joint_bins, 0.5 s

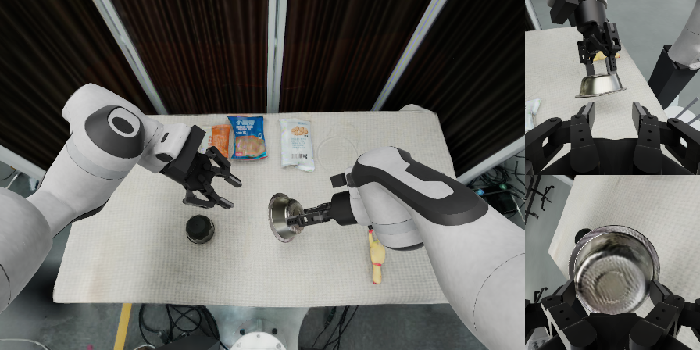R joints 9 3 -1 -143 67 124 -120, 425 -49 161, -5 76 -65, 50 -54 -68, 83. L joints -14 -4 19 -134 -48 103 83, 432 113 269, -19 -75 -63, -98 20 5, 43. Camera 208 24 882, 41 3 -91, 10 -99 1

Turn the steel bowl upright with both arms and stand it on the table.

102 160 119 150 145 53 97 153 142 204 115 185 76 68 161 129
